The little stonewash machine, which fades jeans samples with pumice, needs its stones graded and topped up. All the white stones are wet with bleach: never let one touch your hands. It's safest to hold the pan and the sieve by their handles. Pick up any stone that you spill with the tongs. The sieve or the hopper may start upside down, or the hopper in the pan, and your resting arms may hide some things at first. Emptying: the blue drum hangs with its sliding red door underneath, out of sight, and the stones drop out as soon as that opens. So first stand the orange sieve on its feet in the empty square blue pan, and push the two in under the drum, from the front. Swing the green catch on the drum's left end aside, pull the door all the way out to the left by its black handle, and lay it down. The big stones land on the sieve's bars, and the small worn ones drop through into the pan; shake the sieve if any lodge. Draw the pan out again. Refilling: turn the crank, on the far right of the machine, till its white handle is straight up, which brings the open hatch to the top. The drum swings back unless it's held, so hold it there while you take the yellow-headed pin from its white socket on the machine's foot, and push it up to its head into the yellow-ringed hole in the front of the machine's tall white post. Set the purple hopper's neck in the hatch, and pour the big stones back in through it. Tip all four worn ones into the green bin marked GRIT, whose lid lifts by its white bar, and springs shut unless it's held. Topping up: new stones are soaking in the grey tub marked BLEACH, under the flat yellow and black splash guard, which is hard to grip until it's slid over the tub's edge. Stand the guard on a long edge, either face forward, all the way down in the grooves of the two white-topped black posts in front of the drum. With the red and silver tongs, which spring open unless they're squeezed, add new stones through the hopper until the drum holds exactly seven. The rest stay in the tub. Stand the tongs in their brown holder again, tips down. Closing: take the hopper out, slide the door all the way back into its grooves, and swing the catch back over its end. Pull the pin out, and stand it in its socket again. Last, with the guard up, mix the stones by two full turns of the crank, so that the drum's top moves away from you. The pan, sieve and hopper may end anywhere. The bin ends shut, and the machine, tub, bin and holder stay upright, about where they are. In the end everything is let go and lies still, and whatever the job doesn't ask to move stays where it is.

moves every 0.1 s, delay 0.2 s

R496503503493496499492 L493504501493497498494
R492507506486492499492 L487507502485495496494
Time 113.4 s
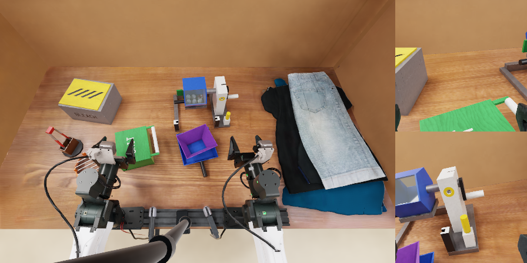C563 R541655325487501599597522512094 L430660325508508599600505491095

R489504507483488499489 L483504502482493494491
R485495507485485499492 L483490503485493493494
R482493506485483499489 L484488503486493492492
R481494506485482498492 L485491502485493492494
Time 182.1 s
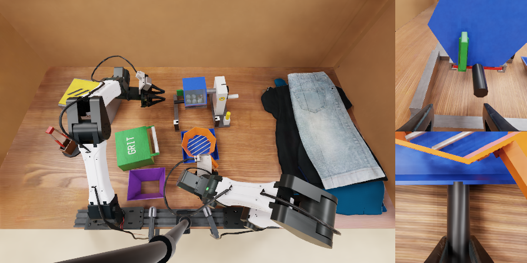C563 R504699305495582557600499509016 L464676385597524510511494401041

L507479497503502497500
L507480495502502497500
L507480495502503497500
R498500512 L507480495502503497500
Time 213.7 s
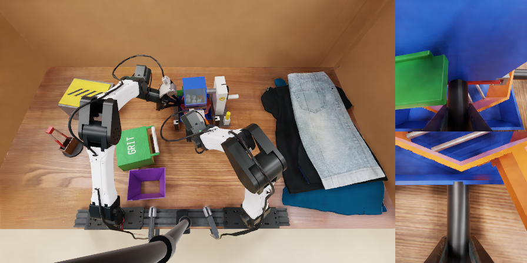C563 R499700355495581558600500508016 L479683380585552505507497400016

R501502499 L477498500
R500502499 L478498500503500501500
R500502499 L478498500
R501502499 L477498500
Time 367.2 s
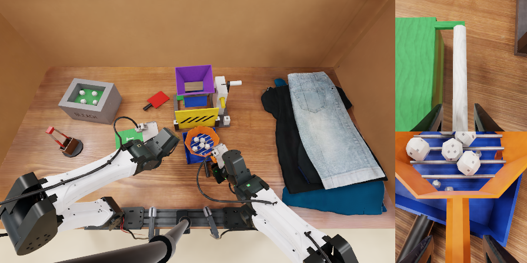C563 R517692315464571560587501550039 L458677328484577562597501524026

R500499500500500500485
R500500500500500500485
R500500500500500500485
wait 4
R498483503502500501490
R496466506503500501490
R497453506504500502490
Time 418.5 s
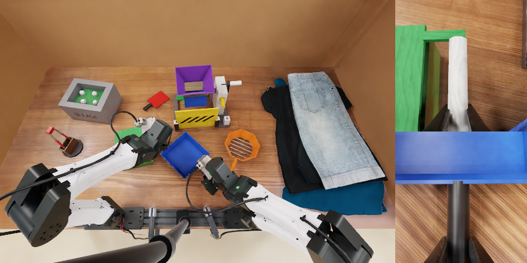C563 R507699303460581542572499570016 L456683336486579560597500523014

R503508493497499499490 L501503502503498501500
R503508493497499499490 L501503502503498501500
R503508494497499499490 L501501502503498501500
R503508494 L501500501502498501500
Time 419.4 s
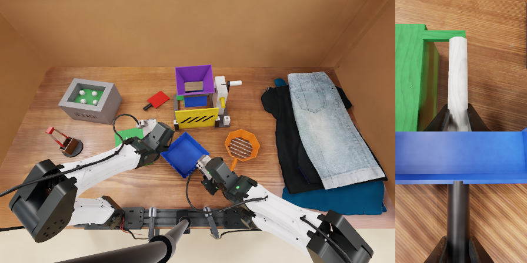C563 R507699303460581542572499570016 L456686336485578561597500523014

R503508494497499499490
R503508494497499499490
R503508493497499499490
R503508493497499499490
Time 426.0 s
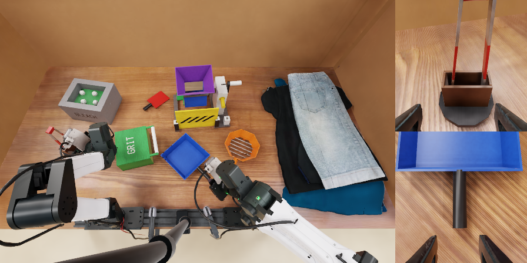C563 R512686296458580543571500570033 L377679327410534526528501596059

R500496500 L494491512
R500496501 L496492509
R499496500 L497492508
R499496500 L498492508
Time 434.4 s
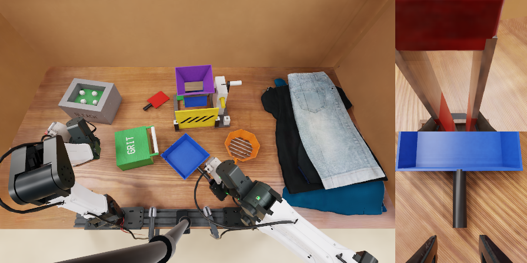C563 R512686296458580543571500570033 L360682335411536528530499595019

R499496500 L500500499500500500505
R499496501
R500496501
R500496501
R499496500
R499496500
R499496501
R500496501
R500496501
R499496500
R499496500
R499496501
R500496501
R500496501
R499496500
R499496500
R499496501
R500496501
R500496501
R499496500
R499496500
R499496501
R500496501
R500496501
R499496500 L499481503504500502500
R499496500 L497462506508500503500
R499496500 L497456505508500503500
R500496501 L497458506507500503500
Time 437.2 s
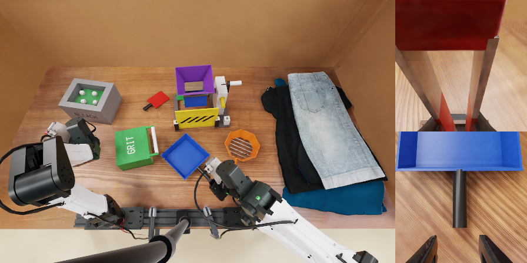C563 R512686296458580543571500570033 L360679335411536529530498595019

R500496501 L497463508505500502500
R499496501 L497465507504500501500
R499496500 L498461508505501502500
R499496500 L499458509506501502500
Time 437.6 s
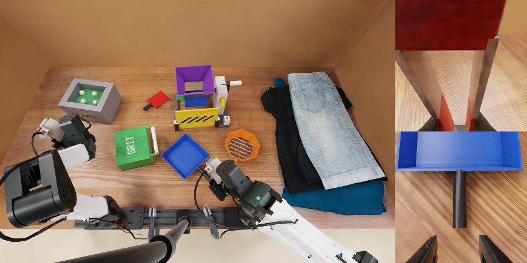C563 R512686296458580543571500570033 L360670334411535529530497595019

R500496501 L505455523504509502500
R500496501 L512452537503517502500
R499496500 L518453548503523502500
R499496500 L523456553502527502500
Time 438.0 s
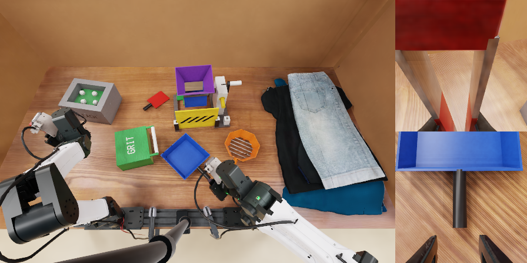C563 R512686296458580543571500570033 L362659338413534536537496593019

R499496501 L525463553501528502500
R500496501 L525467552500529502500
R500496501 L521473541501523501500
R499496500 L522477542500523501500
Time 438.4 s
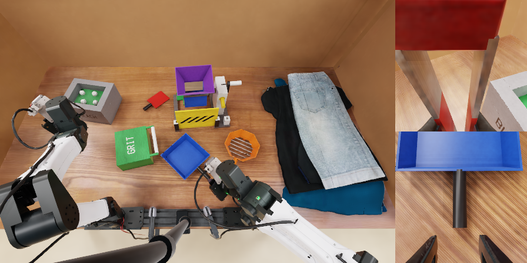C563 R512686296458580543571500570033 L367651350423533554556497583019

R499496500 L524480546500525501500
R499496501 L520482540500521501500
R500496501 L523488542499523501500
R500496501 L526490546499525501500
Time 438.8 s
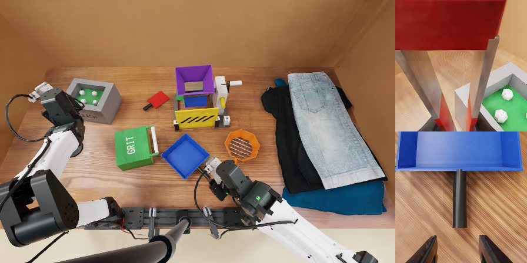C563 R512686296458580543571500570033 L372646360436533569572498569019

R499496500 L522491539499521500500
R499496500 L524493541500522500500
R499496501 L525493544500524501500
R500496501 L522494538500520501500
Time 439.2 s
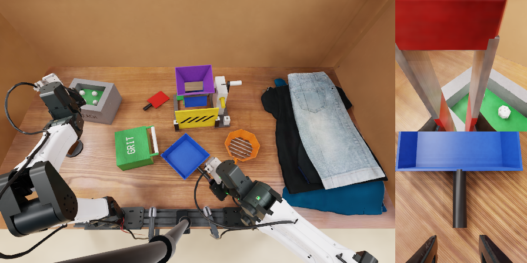C563 R512686296458580543571500570033 L376646368448535578583499556019

R500496501 L521499534501519501514
R499496500 L520501532502517501500
R499496500 L519504531502516501493
R499496501 L516502525501513500490
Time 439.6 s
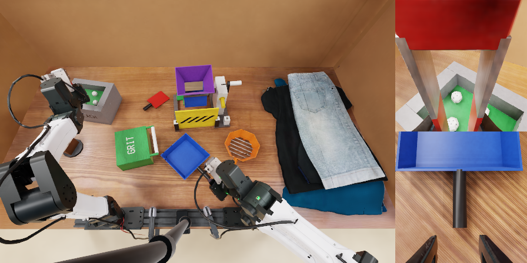C563 R512686296458580543571500570033 L381648376461536585591500542032

R500496501 L513501519502510500508
R500496501 L510499516503507500512
R499496500 L507502513502505500505
R499496500 L507507510501504500500
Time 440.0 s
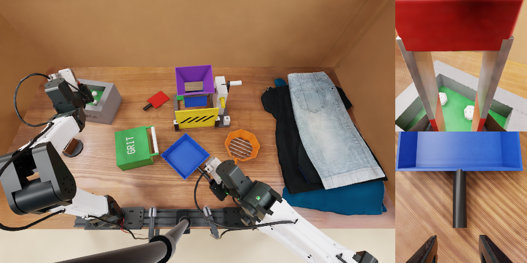C563 R512686296458580543571500570033 L383651380468535588594500535033

R499496501 L507510509500504500500
R500496501 L507514507499504499500
R500496501 L508519506498504499500
R499496500 L507518506498503498500
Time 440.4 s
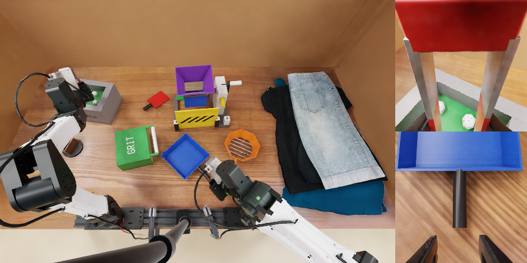C563 R512686296458580543571500570033 L383651381468533589594500534034

R499496500 L507514505498503498500
R499496500 L507510505498503499500
R500496501 L507508506499503499500
R500496501 L507508506499503499500
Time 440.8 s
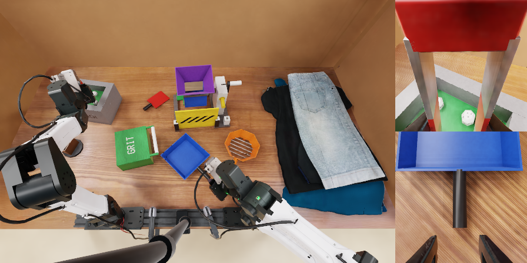C563 R512686296458580543571500570033 L383653381468534589594500533034

R499496501 L507508505499503499500
R499496500 L507509505498503499500
R499496500 L507509505498503499500
R500496501 L507508506498503499500
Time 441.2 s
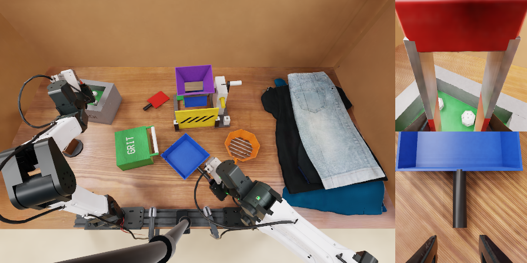C563 R512686296458580543571500570033 L383653381468533589594500533034

R500496501 L507508506499503498500
R499496500 L507508506499503498500
R499496500 L507508505498503498500
R500496501 L507508505498503498500
R500496501 L507508506499503498500
R499496500 L507508506499503498500
R499496500 L507508506499503498500
R499496501 L507508505499503499500
R500496501 L507508505499503499500
R500496501 L507508505498503498500
R499496500 L507508506498503498500
R499496500 L507508506498503498500
R499496501 L507507506499503499500
R500496501 L507507506499503499500
R500496501 L507507506499503498500
R499496500 L507508506499503498500
R499496500 L507507506499503498500
R499496500 L507507506499503499500
R500496501 L507507506499503499500
R500496501 L507507506499503498500
R499496501 L507508506499503498500
R499496500 L506507506499503499500
R499496500 L507507506499503499500
R500496501 L507507506499503498500
R500496501 L507507506499503498500
R499496500 L507507506499503498500
R499496500 L506507506499503499500
R499496501 L507507506499503499500
R500496501 L506506505
R500496501 L506503505
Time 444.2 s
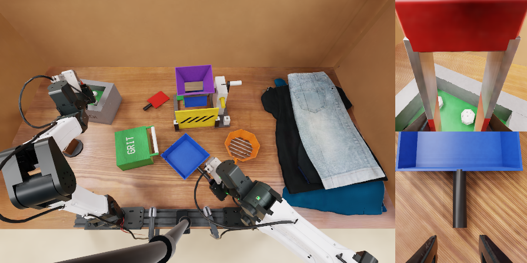C563 R512686296458580543571500570033 L383654381469534589594500533034

R499496500 L506504505
R499496500 L506504505
R499496501 L506504505
R500496501 L506504505
R500496501 L506504505
R499496500 L505502504
R499496500 L503500502
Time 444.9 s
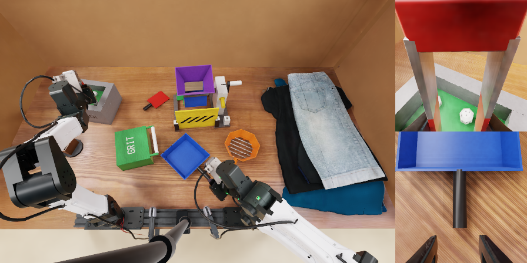C563 R512686296458580543571500570033 L385656382470535589595500532034

R499496501 L501498501
R500496501 L500498501
R500496501 L500498501
R499496500 L500498501
R499496500 L500498501
R499496501 L500498501
R500496501 L500498501
R500496501 L500498501
R499496500 L500498501
R499496500 L500498501
R499496501 L500498501
R500496501 L499498501
R500496501 L499498501
R499496500 L499498501
R499496500 L499498501
R499496501 L499498501
R500496501 L500498501
R500496501 L499497501
R499496500 L499497501
R499496500 L499497501
R499496501 L499497501
R500496501 L499497501
R500496501 L499497501
R499496500 L499497501
R499496500 L499498500
R499496500
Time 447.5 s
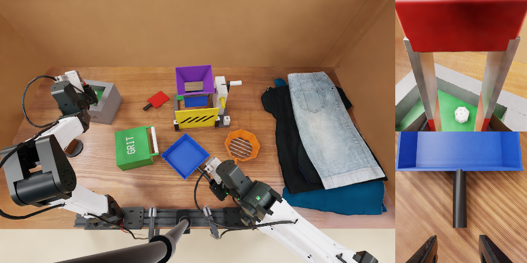C563 R512686296458580543571500570033 L385656382471535589595500531034

R500496501
R500496501
R499496501 L500504500
R499496500 L500509500500500499500
R499496500 L500515499
R500496501 L501519498499500498500
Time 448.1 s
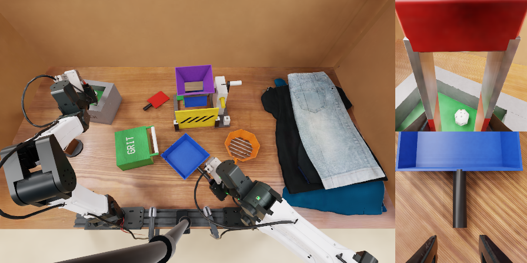C563 R512686296458580543571500570033 L385655383471533590595500531034

R500496501 L501520496498500497500
R499496501 L501524494497499497500
R499496500 L502527493497499496500
R499496500 L501528492496499496500
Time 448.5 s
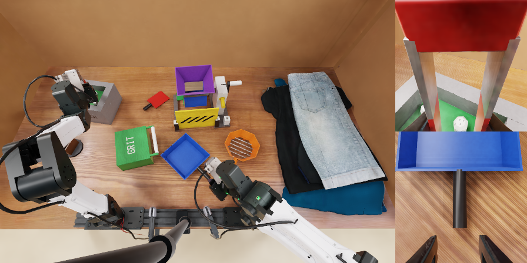C563 R512686296458580543571500570033 L385656384472531591595499530034

R500496501 L501526492496499496500
R500496501 L501521492496499497500
R499496500 L502518492497500497500
R499496500 L502517492496500497500
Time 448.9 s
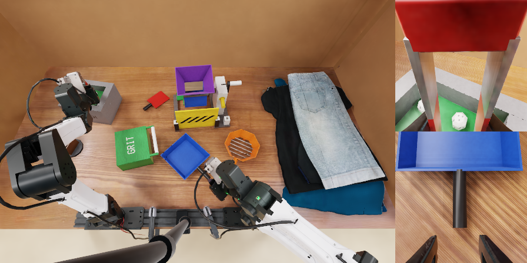C563 R512686296458580543571500570033 L385658384472531591595498530034

R499496501 L502517492496499498500
R500496501 L501517492496499498500
R500496501 L500517492496499498500
R499496500 L500517492496499498500
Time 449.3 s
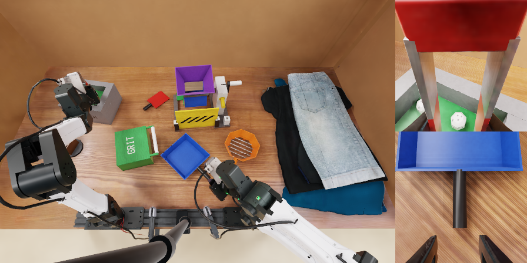C563 R512686296458580543571500570033 L385658385472531591595498530034

R499496500 L501517492496499498500
R499496501 L501517492496499498500
R500496501 L501517492496499498500
R500496501 L500517492496499498500
R499496500 L500517492496499498500
R499496500 L500513494497499498500
R499496501 L501511494497499498500
R500496501 L501511494497499498500
R500496501 L500511494498499498500
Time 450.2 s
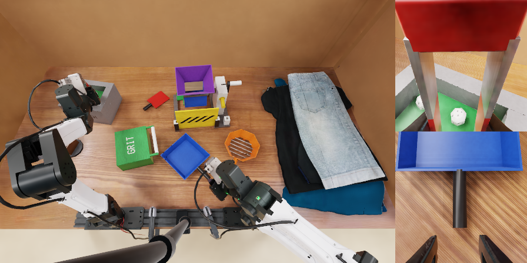C563 R512686296458580543571500570033 L385660384472532591595497530034

R499496500 L500511494498499498500
R499496500 L500511494497499498500
R499496501 L500510495
R500496501 L500509495
R500496501 L500509495
R499496500 L500509495
R499496500 L500509495
R499496501 L501509496
R500496501 L500508496
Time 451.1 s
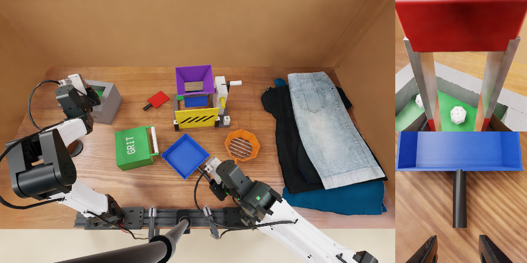C563 R512686296458580543571500570033 L385660384472533590595497530034

R500496501 L500506497
R499496500 L500505497
R499496500 L500505497
R499496501 L500505497
R500496501 L500505497
R500496501 L500505497
R499496500 L500504497
R499496500 L500504498
R499496501 L499504498
R500496501 L499504497
R500496501 L499504498
R499496500 L500504498
R499496500 L500504498
R499496501 L500504498
R500496501 L499504498
R500496501 L499504498
R499496500 L499504498
R499496500 L500504498
R499496501 L500504498
R500496501 L500503498
R500496501 L499502498
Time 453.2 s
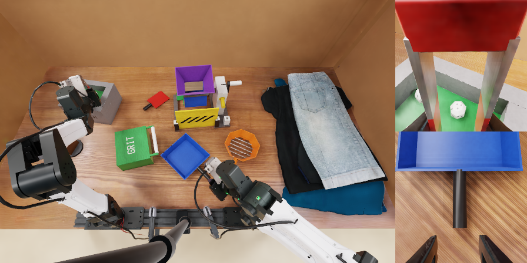C563 R512686296458580543571500570033 L386662383473534590595497530034

R499496500 L499502498
R499496500 L500502499
R499496501 L500501499
R500496501 L499501499
R500496501 L499501499
R499496500
R499496500
R499496500
R500496501
R500496501
R499496500
R499496500
R500496501
R500496501
R499496500
R499496500
R499496501
R500496501
R500496501
R499496500
R499496500 L500500499500500500495
R499496501 L500500500501500500495
R500496501 L500500500501500500490
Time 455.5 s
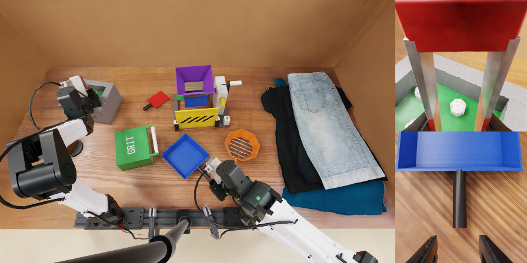C563 R512686296458580543571500570033 L386663383473535590595497530032

R500496501 L500498500501500501490
R499496500 L500497501501500501490
R499496500 L499497501501500501495
R499496501 L499497501501500501495
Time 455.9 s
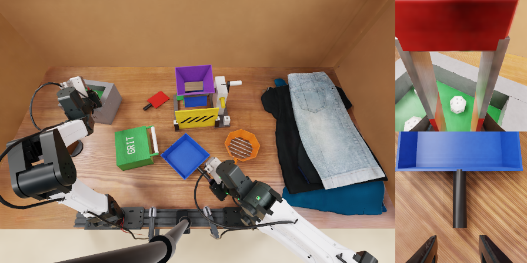C563 R512686296458580543571500570033 L386663382473535589595496530027

R500496501 L499497501501500501495
R500496501 L499497501501500501505
R499496500 L499497501
R499496500 L499497501
R499496501 L499497501
R500496501 L500498501
R500496501
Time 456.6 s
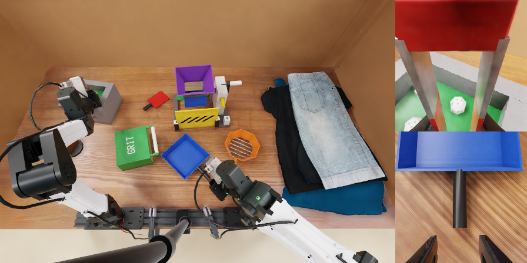C563 R512686296458580543571500570033 L386663382473535590595496530027

R499496500
R499496500
R499496500
R500496501
R500496501
R499496501
R499496500
R499496500
R500496501
R500496501
R499496500
R499496500
R500496501
R500496501
R499496500
R499496500
R499496501
R500496501
R500496501 L499478502503500501500
R499496500 L498456504506500502500
R499496500 L500440502507500502500
R499496501 L502426500508501503500
R500496501 L519429496508505502500
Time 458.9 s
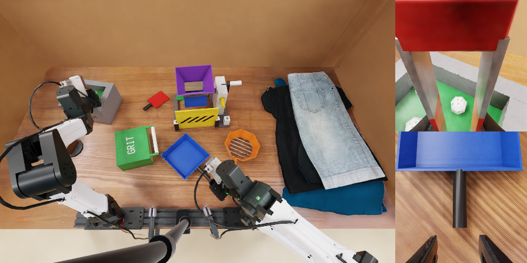C563 R512686296458580543571500570033 L386657383472536589595497531027

R500496501 L536438493506508502500
R499496500 L548453492504511501500
R499496500 L549460494504511501500
R499496501 L544465493504511501500
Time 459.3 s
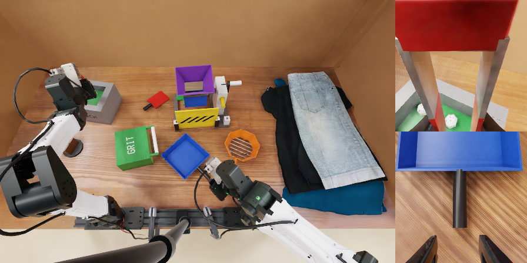C563 R512686296458580543571500570033 L394644381478534591597497525027

R500496501 L531472495504508501500
R500496501 L532471494504508501500
R499496500 L537472493503509500500
R499496500 L545469492503511500500
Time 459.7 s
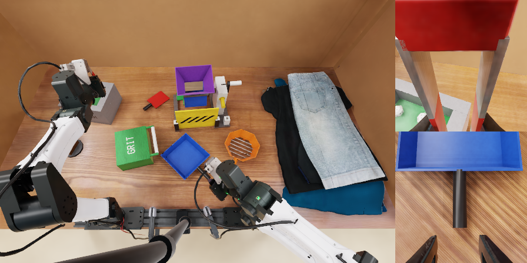C563 R512686296458580543571500570033 L405639379485534593599497516027

R499496500 L533469494505508500500
R500496501 L532468494505508500500
R500496501 L535471493504508500500
R499496501 L543469491504510500500
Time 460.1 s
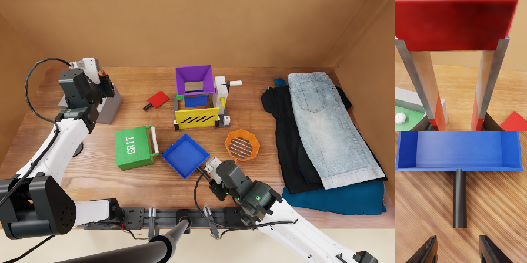C563 R512686296458580543571500570033 L416635377494534594600498507027

R499496500 L532470493504507500500
R499496500 L530469492504507499500
R500496501 L533470492504507499500
R500496501 L541469490504509499500
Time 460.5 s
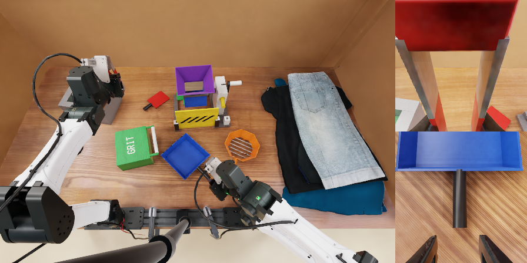C563 R512686296458580543571500570033 L428631375504535594600498497027

R499496500 L530472492504506499500
R499496500 L529471492504506499500
R500496501 L532472491503506498500
R500496501 L540470490503509498500
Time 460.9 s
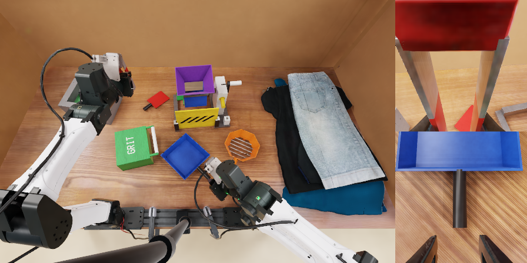C563 R512686296458580543571500570033 L440628373512535593599499487027

R499496501 L529473492503506498500
R499496500 L529474493503506498500
R499496500 L533476493502506498500
R500496501 L541476493502508497500
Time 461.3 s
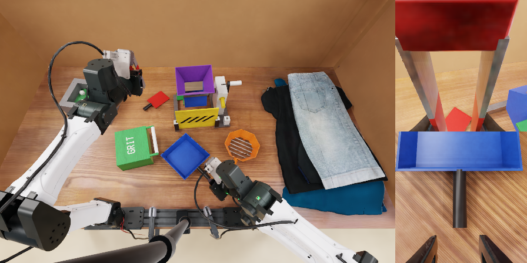C563 R512686296458580543571500570033 L451623371520535592598499478027

R500496501 L530482496501506497500
R499496500 L530487498499506498500
R499496500 L534488498498507499500
R499496501 L543484497499509498500
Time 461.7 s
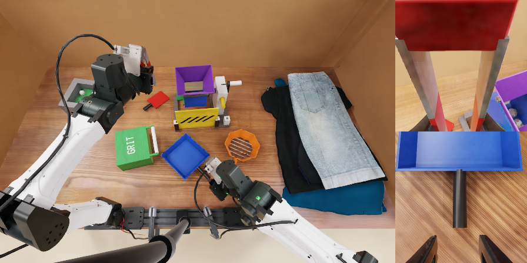C563 R512686296458580543571500570033 L462617369528533590595499470027

R500496501 L532485497500506498500
R500496501 L531486498500506498500
R499496500 L534487499500507498500
R499496500 L542486499499509498500
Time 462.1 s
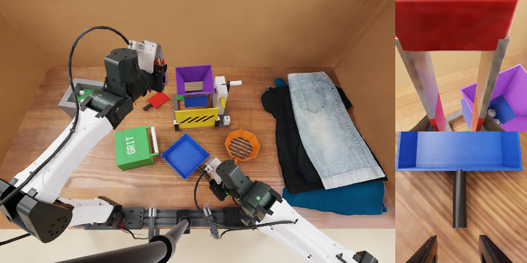C563 R512686296458580543571500570033 L475613368537534586592499461027

R499496501 L532490499499507498500
R500496501 L532493505499506498500
R500496501 L535495510499507498500
R499496500 L542497514499509498500
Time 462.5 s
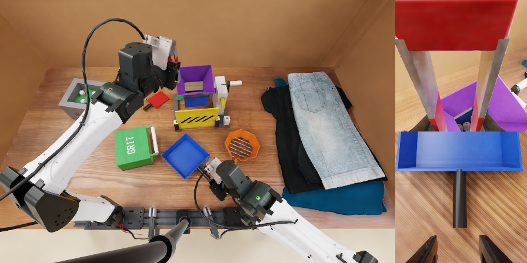C563 R512686296458580543571500570033 L485611369543534584589499455027

R499496500 L535511517498508498500
R499496501 L526518517499506498500
R500496501 L518520516499505499500
R500496501 L513515511499504499500
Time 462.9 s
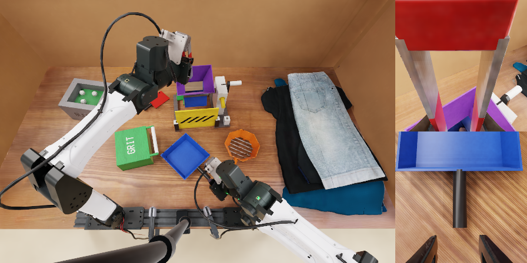C563 R512686296458580543571500570033 L496615376548534581586498449027

R499496500 L509517506498503499500
R499496500 L507516502499503499500
R499496501 L505520499498503500500
R500496501 L504525498497502501500
